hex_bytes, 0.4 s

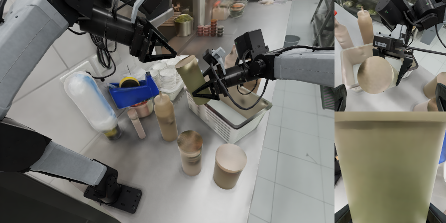R 50 328 413, -94 32 10, 15 14 98, 64. L -28 169 396, 83 53 16, 23 -6 -97, 94. Camera 549, -11 71 69, 99 15 0

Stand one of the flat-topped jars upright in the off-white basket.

8127B782F84E857784C438118017F580580980A0BE
